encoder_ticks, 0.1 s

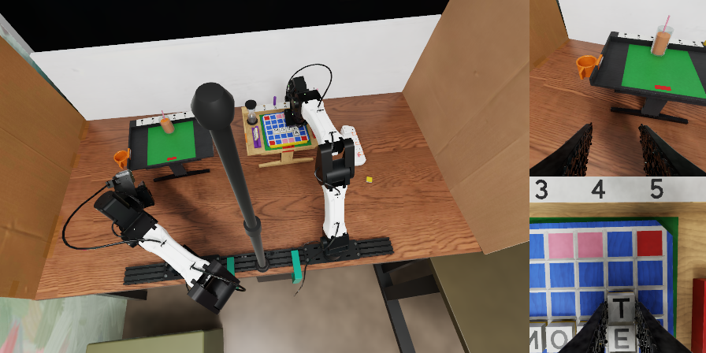R joints 8 120 112 -58 1 4, 500 -184 168, 41 2 -91, 7 -100 0, 21. L joints 49 40 37 -26 32 16, 235 386 249, 88 22 -42, 24 -97 0, 37. Camera -194 -10 1011, 48 -3 -88, -10 -99 -2
2136,3411,3327,1391,2060,2092,21,2609,2506,2470,1750,2417,2229,37

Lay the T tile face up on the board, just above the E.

2136,3411,3327,1391,2060,2092,9,2609,2506,2470,1750,2417,2229,38
